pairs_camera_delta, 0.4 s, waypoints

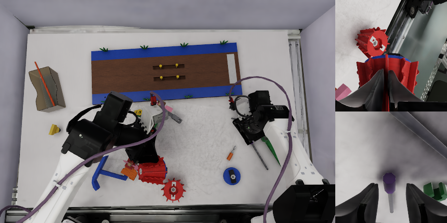R 322 102 816, 8 26 96, 87 -49 6, 32. L -34 129 602, 76 30 58, 44 41 -80, 3. Camera 841, 1 -13 -99

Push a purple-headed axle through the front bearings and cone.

R: position x=+1 y=+9 z=+7 rotation rx=-1.1 ry=+0.1 rz=-0.1 grip=+1 | L: position x=+0 y=+0 z=+0 grip=-3
